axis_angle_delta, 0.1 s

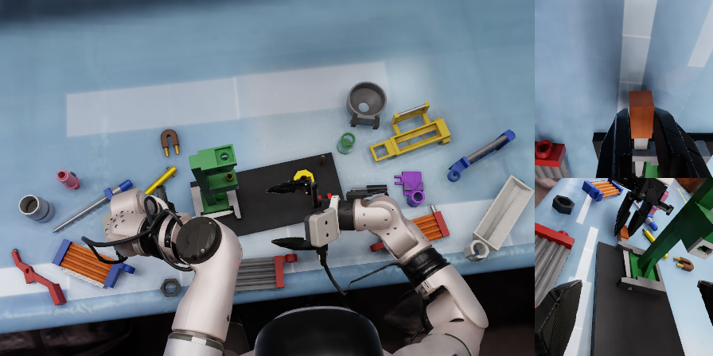R 264 5 92, 14 95 -28, 88 1 47, 83. L 283 186 19, 3 -24 -97, 99 16 -1, 16. Camera 86 37 952, 28 -3 -96, -10 -100 0

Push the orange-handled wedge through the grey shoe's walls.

right position: 0.0 0.0 0.0; rotation: -0.40 0.43 -0.81 0.1; gripper: 8.4
left position: -0.1 0.8 -0.1; rotation: -0.83 -0.27 -0.49 0.4; gripper: 0.0
